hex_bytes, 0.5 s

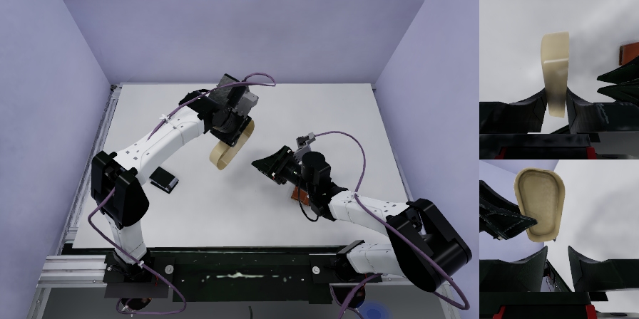R 65 718 400, -67 27 69, 45 89 8, 42. L -27 674 470, 28 86 43, 79 5 -61, 35. Camera 849, 0 86 50, 100 0 0

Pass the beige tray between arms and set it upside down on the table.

8E78AC5E76EA61D43A6298718579069309D5C0AC2A
